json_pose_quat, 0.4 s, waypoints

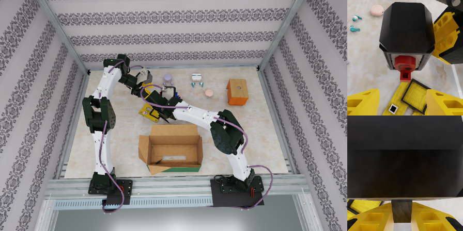R 386 31 127, 69 -5 -72, -5 -100 2, 15. L 443 121 176, -4 -78 -62, -100 4 2, 45. Camera -151 2 956, 49 0 -87, -2 -100 -1
{"right": {"position": [0.386, 0.031, 0.127], "rotation": [0.017, 0.927, -0.021, 0.373], "gripper": 0.015}, "left": {"position": [0.443, 0.121, 0.176], "rotation": [0.320, 0.626, -0.647, 0.296], "gripper": 0.045}}

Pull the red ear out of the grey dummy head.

{"right": {"gripper": 0.000}, "left": {"position": [0.440, 0.089, 0.148], "rotation": [0.322, 0.617, -0.649, 0.308], "gripper": 0.046}}
